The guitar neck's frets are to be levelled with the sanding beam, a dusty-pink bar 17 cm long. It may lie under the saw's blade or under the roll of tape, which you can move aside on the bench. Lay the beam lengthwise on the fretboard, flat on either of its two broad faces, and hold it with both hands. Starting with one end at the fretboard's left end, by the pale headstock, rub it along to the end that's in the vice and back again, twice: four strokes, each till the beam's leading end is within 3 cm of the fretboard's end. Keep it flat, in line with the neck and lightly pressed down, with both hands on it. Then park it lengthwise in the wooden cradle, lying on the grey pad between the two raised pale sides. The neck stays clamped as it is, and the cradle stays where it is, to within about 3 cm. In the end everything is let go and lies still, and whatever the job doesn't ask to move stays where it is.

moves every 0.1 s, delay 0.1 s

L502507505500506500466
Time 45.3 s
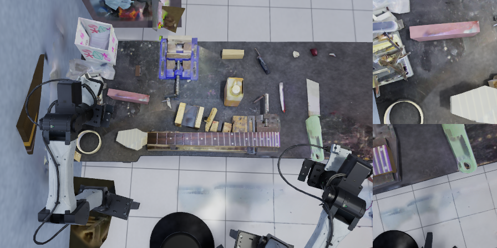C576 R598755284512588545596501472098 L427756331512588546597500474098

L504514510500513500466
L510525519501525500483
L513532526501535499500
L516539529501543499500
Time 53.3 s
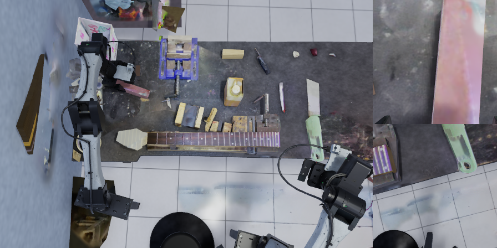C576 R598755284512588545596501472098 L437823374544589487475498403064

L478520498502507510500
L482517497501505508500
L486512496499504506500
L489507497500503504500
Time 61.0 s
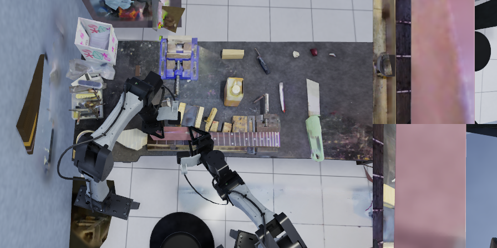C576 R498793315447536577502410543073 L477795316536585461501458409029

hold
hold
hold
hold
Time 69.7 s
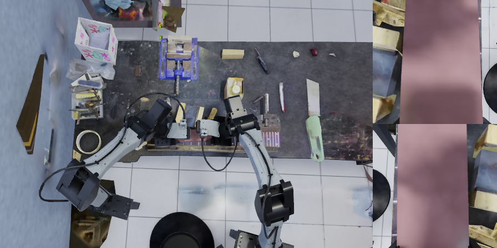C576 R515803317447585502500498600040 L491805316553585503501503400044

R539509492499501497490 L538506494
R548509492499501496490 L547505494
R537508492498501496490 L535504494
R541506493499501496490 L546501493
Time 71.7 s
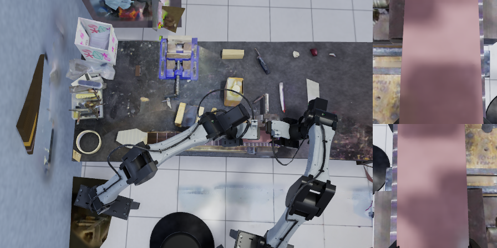C576 R573802316444583504504498600040 L549805316553585501498503400044

R479512497498497495490 L479514496
R464511494497498495490 L462514496
R463511494495499496490 L461513496497499504490
R460511493494500497490 L459512495496500504490
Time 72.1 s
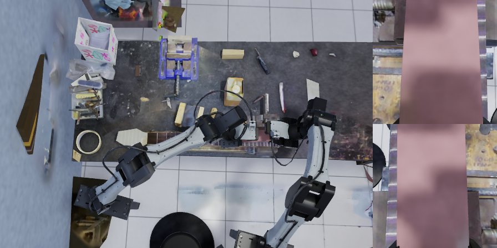C576 R570802317445584505502495600040 L546805316555583505501505400044

R459512492495500497490 L457513496496501503490
R452510492495500497490 L448511496496501502490
R452509492494500499490 L450510492495502503490
R458510491494502499490 L457511493496503503490
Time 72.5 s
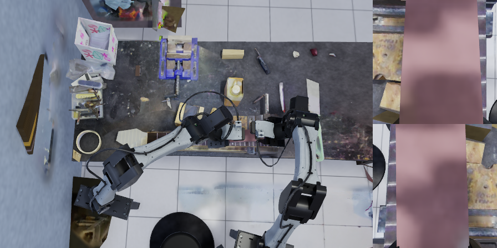C576 R558803317447585504500495600041 L534805316554584506502505400044

R460510491495502498490 L458509495497503502490
R453509491495501498490 L451508493497503503490
R462506491495502498490 L461506493497503502490
R452506495498502496490 L457507497498504503490
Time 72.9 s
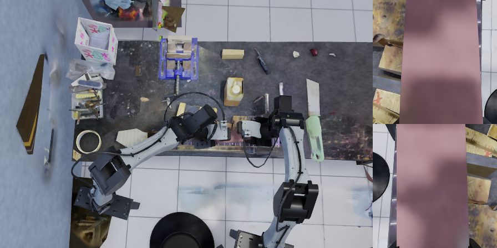C576 R547803317445583502499497600041 L523805315555583504503503400044

R450508494497503495490 L449509498499504503490
R451510491496503496490 L450510494498503502490
R464512490496502496490 L462511492497503502490
R466513490495503496490 L464511492497504502490
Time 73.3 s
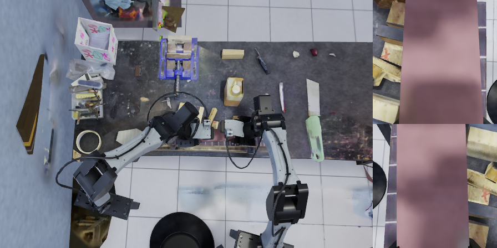C576 R532803318445584503499496600040 L509805316554584505502505400044

R463515490495502496490 L460513493497503501490
R455514490495502496490 L452512491497503502490
R464516490495502495490 L461513491496503502490
R464518491495502496490 L462514492496503502490
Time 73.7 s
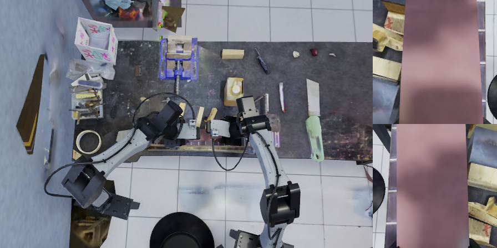C576 R521803318446584504500495600040 L497805316555584505502505400044

R461517492495502496490 L458513492497503502490
R451515493496501496490 L449511493497502502490
R453512493496501496490 L451508493497502502490
R461513493496502496490 L458509493497503502490
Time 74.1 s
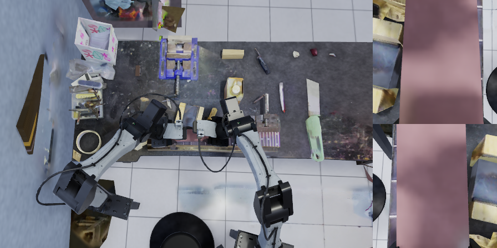C576 R509803317446584503500496600040 L485806316555583504501504400044

R462515496497502496490 L459509495498502502490
R454513496497501496490 L452507495
R464514495498501495490 L462508494
R494515495498501495490 L492507495
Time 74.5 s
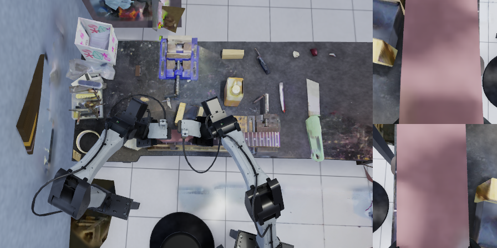C576 R496803317446584502500498600040 L473806316555584503501502400044

R521517495498501495490 L519508494
R538516495498501495490 L534507495
R536515492498501495490 L534504495
R545513493498501495490 L549502495499503501490
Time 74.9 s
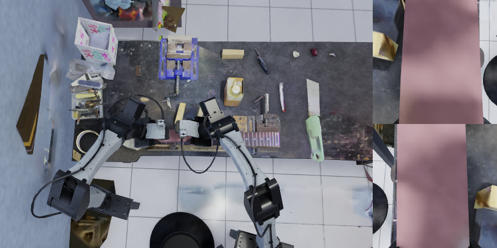C576 R497803317445583502500497600040 L473806316554584503502503400044

R555510495498501494490 L554500496
R564512497500501493490 L569501497500502502490
R559514498501501492490 L559502499
R543515494499500494490 L540504495
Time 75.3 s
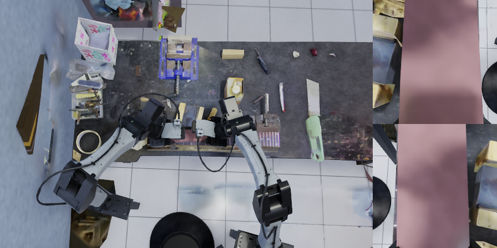C576 R511803317444583502501499600040 L487806316555584502500502400044

R545512492498500493490 L548501493
R557510493499500493490 L555500495
R552509495500500493490 L551500496
R542511493500500494490 L546501494
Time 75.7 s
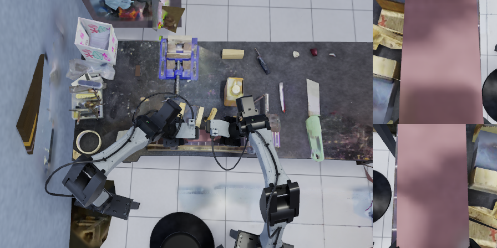C576 R522803317443582501501499600040 L498805316555584501500501400044

R553511495500500493490 L552503497
R552513493499500493490 L550505496
R539511493499500493490 L537502495
R539512493499500494490 L537504495
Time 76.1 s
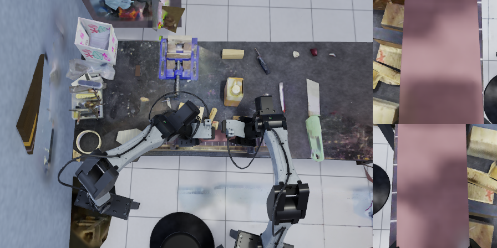C576 R536803317443582502501498600040 L512805316554584502500502400044

R542513493498500494490 L541505495
R552512494499500494490 L551505495
R539512494498499494490 L538507495
R538512496498498494490 L537508496
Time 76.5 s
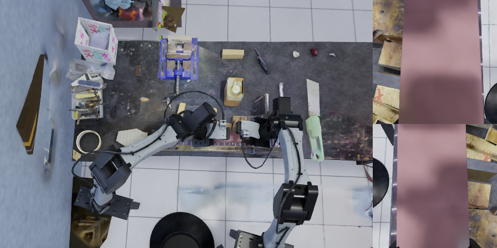C576 R548803316444583503502497600040 L525805316554584502499503400044

R541511497498498494490 L540507497
R547511497499498494490 L546507497
R538510497499498494490 L537505497
R537509497499498494490 L536505497
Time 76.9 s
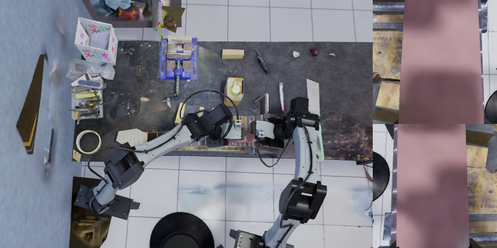C576 R561803316444583504503498600041 L537805316554584501499503400044

R541509497498498494490 L539506497
R547510497499498494490 L547507497
R538512497499497494490 L537509497
R508510497499497495490 L507507497
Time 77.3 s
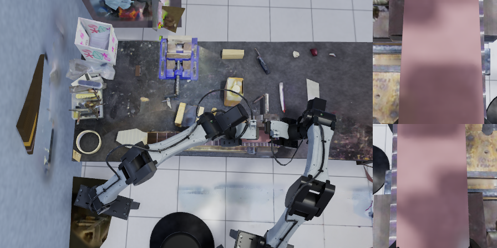C576 R573802316444583504504497600040 L549805316553585501498503400044

R481511497498497495490 L480507496
R466510495497498495490 L463508496
R466509494495499496490 L463509496497499504490
R463506494495500496490 L461508496497500504490
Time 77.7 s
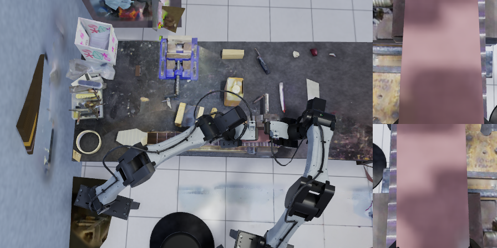C576 R570802317445583505502496600040 L546805316555584504501505400044

R461505493496500497490 L458509497497501503490
R454504493496501497490 L451508496497502503490
R464505492496502497490 L462507494497503502490
R461506492496501498490 L456505497498503500490
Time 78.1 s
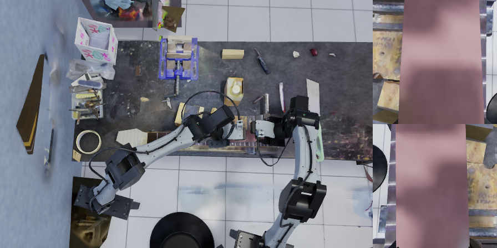C576 R560803317447585504501496600041 L536805316553585505502504400044

R449506492495501500490 L446505493497503501490
R444505491495501501490 L438502496497503499490
R447504491494501502490 L444500492496504500490
R460505491495503501490 L458501494497505500490
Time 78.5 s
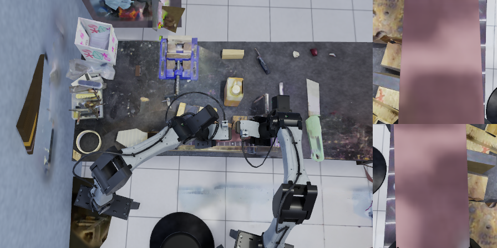C576 R546803317449586503499496600041 L522805315552585505504504400044

R463507492497502500490 L461503496498504499490
R456505492497502500490 L453503495499504500490
R467502492496502499490 L464501494498504500490
R467501492496502498490 L464500494498504500490
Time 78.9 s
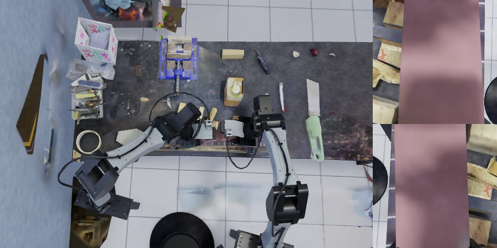C576 R533803317448585502500497600040 L510806315552585504503503400044

R464502494497502498490 L461502495499504500490
R455502495 L452502497500504500490
R466502496 L463501497500504500490
R466504497 L463502497500503500490
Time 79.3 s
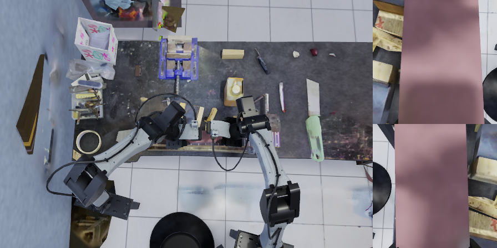C576 R522803316448585501501499600040 L498806315553585502502501400044

R463506499 L460504499
R457503499 L454502498
R466505498 L463502498
R471503498 L468501498
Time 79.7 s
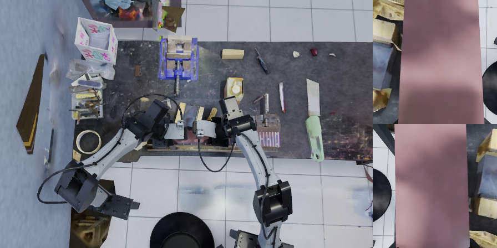C576 R510803316448585501501499600040 L486806315553584501502501400044

R475502499 L472501498
R475501499 L472500498
R478500499 L476500498
R482500499 L479500498502502501490
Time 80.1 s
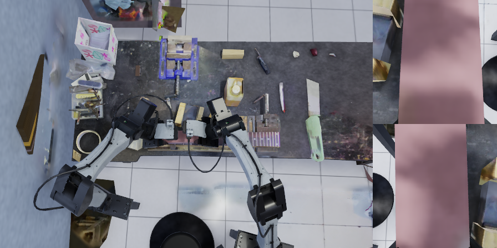C576 R502803316448585500501501600040 L479806315554584500501499400044

R486499500 L482499498502502501490
R487501500 L484500498502502501490
R488503500 L485501499503502501490
R488504500 L485503499503502500490
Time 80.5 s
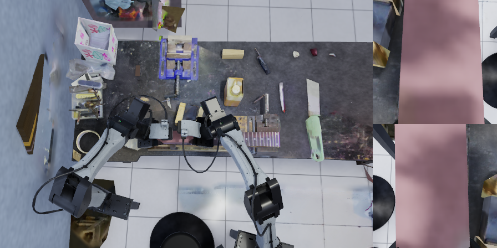C576 R498804316448586500501501600040 L475806315554584500501499400044

R488504500 L485503498
R490506500 L487503498
R494506499 L490503497
R496506499 L493503497
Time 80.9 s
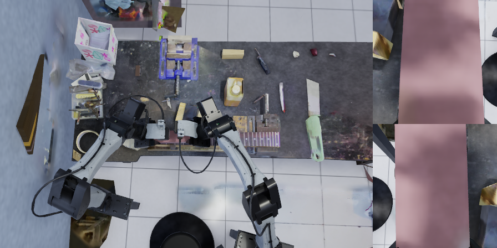C576 R496804316448586501501500600040 L472806315554584501501500400044

R497508499 L493503497
R497508499 L493503497
R500500500500500500490 L500500500500500500490
R500500500 L500500500
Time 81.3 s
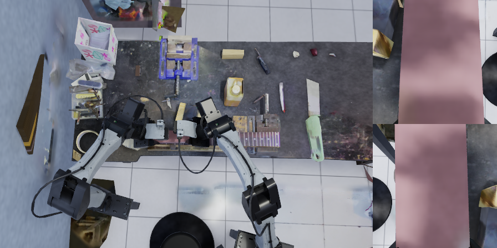C576 R495804316448586501501500600040 L472806315554584501501501400044

hold
R498500499
R498500499
R498500499
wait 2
R499500500500500500528 L500500500500500500529
R500500500500500500528 L500500500500500500529
R500500500500500500524 L500500500500500500524
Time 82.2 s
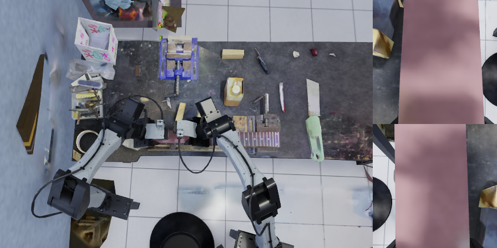C576 R495804316448586501501500600055 L472806315554584501501501400059

R500498500
R500497500
R500497500
R500497500
R506489500
R512481499
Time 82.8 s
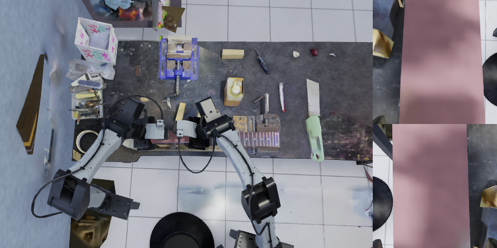C576 R495804316449586500501501600067 L472806315554584501501501400072

R524467500502501503500 L511497500500500501500
R535454503504502505500 L521495500500500502500
R549449505505508512500 L534493502500500503500
R554451505507511519500 L542488507502499503500
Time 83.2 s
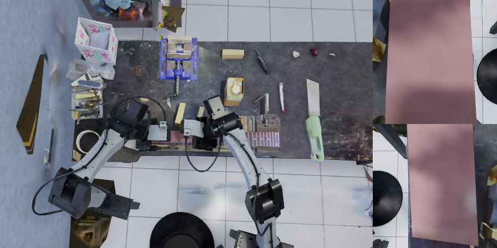C576 R504799315449586498504505600067 L475808314552585499499499400072

R560465498505515524500 L545488509502497502500
R561480492502516527500 L546490510502496502500
R556488489501515528500 L542491510502495502500
R552488488502515528500 L538491509503496502500
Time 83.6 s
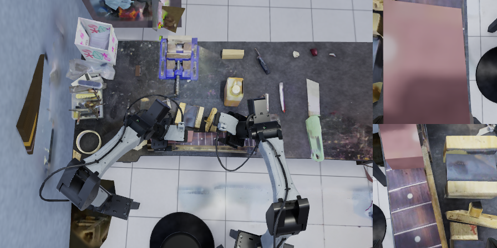C576 R526789319433572518524498597067 L488807313548588497496499400072

R538486488503511524500 L525490509503495500500
R527486488502508520500 L515490509503496499500
R510488489501503514500 L509491509502496499500
R502492490500501509500 L509490508502497498500
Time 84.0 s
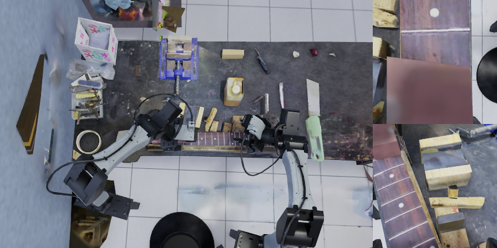C576 R541787319424557531538500592067 L494807314545589498497499400072

R497494491500500506500 L508491506502498498500
R498495491500500504500 L508491505502498498500
R499496492499500504500 L506492504
R500497492499500503500 L504495503
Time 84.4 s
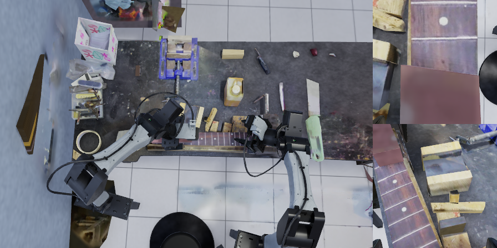C576 R541785318421553531538502592067 L495806315546589500499500400072

R500498494 L502498502
R500499496 L501499501
R500500498
hold
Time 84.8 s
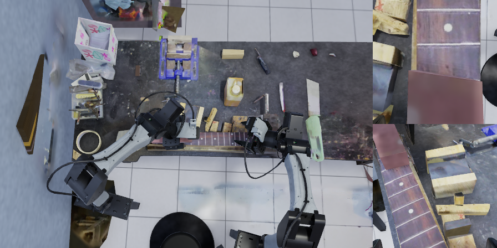C576 R541785317420551531538503592067 L496805316546589501500501400072

hold
hold
L501500500500501500460
L501500500500501500460
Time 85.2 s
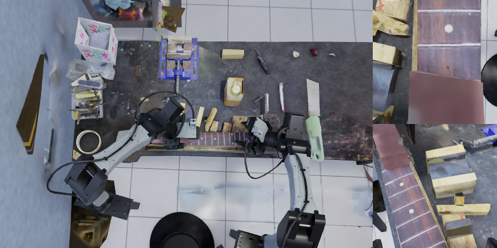C576 R541785317420551531538503592067 L496805316547588501500501400061

L500500500500500500460
L500500500500500500460
L500500500500500500460
L499500499500500500460
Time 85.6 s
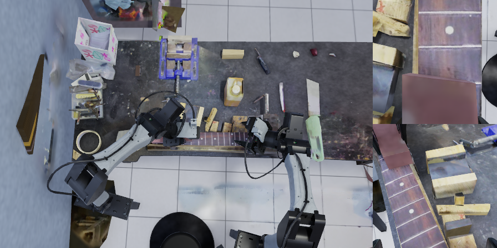C576 R541785317420551531538503592067 L496805316547588501500501400042

L500490501500497500490
L500480503500494500490
L504475516500482500490
L508473530501471499490
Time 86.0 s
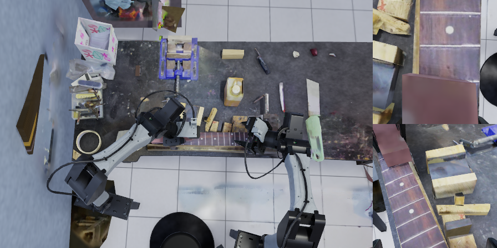C576 R541785317420551531538503592067 L496803317546589502503501400042

L509483540499461499490
L508494545498456500490
L507500548497453501490
L506499550498451500490
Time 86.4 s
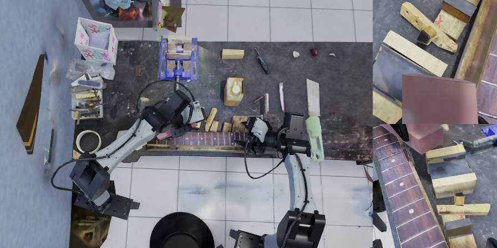C576 R541785317420551531538503592067 L501798329542589518537501407042

L506496549499452499490
L504496547499453499490
L501497539500459500490
L500497534501464500490
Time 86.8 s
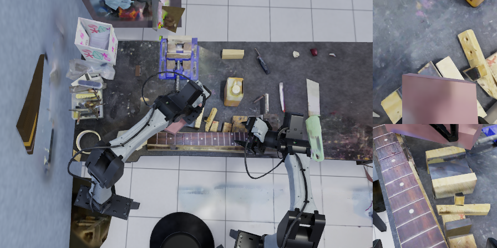C576 R541785317420551531538503592067 L505799344530590532573500432042

L499496529501468500490
L500495528502471499490
L500501527502473499490
L500507526502474499490
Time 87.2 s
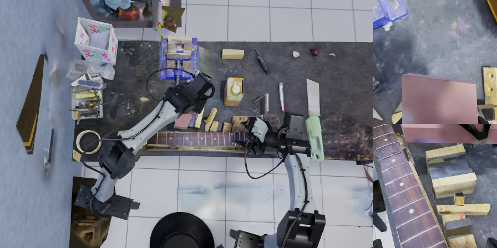C576 R541785317420551531538503592067 L507799353519590539590500456042

L498518519502480500490
L496525512502486501490
L495526507502491501490
L492531501500494502490
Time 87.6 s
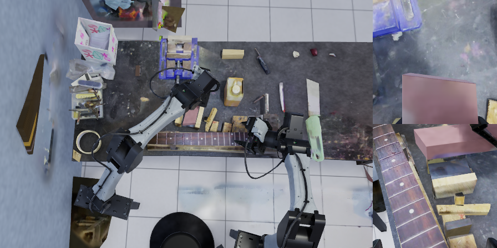C576 R541785317420551531538503592067 L508804360514589543596498473042

L490526498499496504490
L490518497499497504490
L492509498500498503490
L493506499500498503490
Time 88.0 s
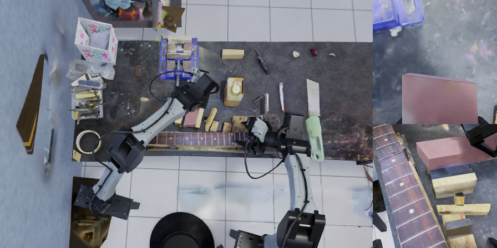C576 R541785317420551531538503592067 L508809360513589543597498475042

L493505499500498503490
L493505499500498503490
L494505498500499503490
L495504498
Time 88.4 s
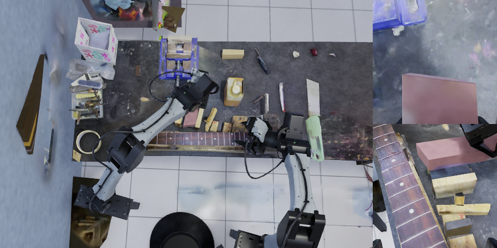C576 R541785317420551531538503592067 L507810360511589544597499476042

L497501499
hold
L500497500
L500497500
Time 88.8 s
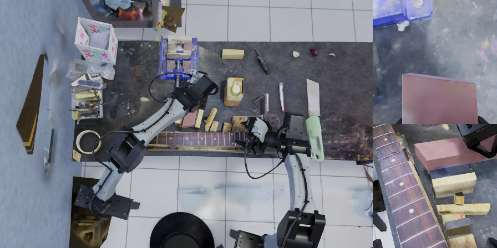C576 R541785317420551531538503592067 L506811359509590543597501476042

L500497500
L500498500
L501497500
L500498500
L501498500
L500498500
L500498500
L500498500
L500498500
L500498500
L500498500
L500498500
hold
L500501500
L500504500
L500504500500501499490
L501504501
L501505501501502499490
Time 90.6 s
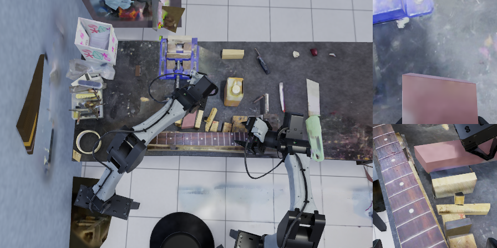C576 R541785317420551531538503592067 L506813359509590543597501476042

L501504501
L500505500
L501503501
L501501501
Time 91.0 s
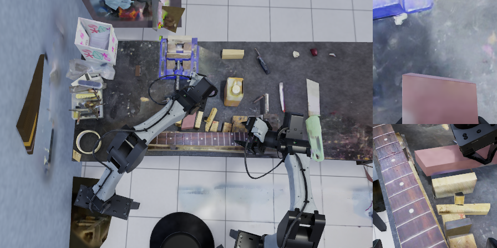C576 R541785317420551531538503592067 L506816359509590543597501476042

L500503501
L501505501
L501503501
L501505501
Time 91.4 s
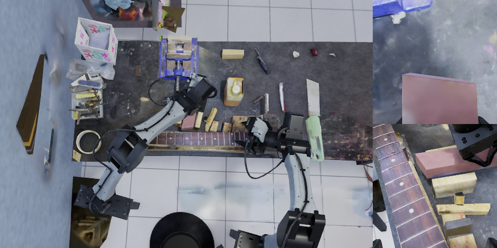C576 R541785317420551531538503592067 L506818359510589544597501476042

L501506501
L501506501
L500508501
L500510501
